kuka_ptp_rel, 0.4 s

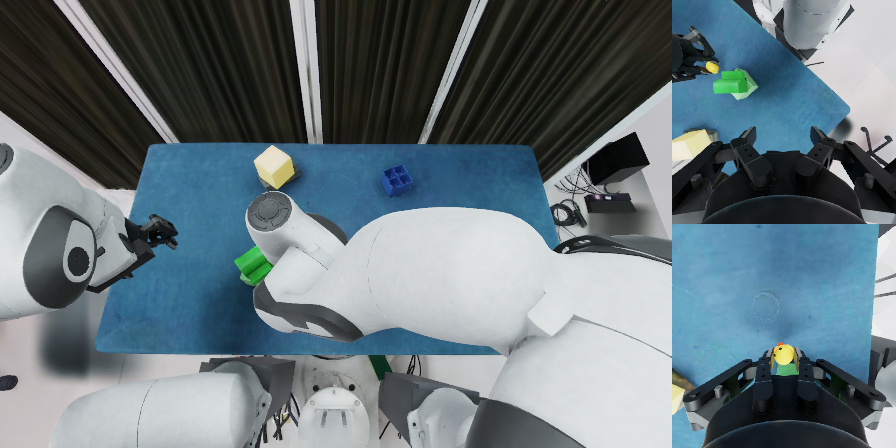R joints 24 13 27 -139 -12 150 108, 299 142 76, 0 0 -100, -100 4 0, 31. L joints 14 -52 16 -166 14 115 109, 240 389 246, 0 0 -100, -70 71 0, 85. Camera 114 21 851, 37 4 -93, 12 -99 0

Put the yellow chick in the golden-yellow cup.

R: PTP_REL {A1 -0.15, A2 0.09, A3 0.10, A4 0.07, A5 -0.21, A6 0.03, A7 0.13}
R: GRIP(0.0)
L: GRIP(84.5)
